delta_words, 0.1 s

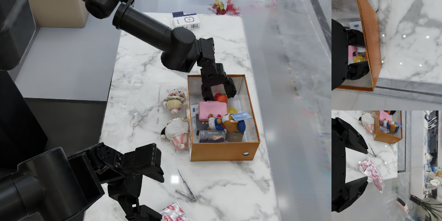R -4 723 269, 62 78 -3, -5 0 -100, 82. L 208 880 718, 34 94 1, 94 -34 2, 47. Camera 911, 0 80 60, 100 0 0

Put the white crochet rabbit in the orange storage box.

R right 0 tipaway 0 open 1 L left 8 up 33 near 1 tipaway 0 open 1
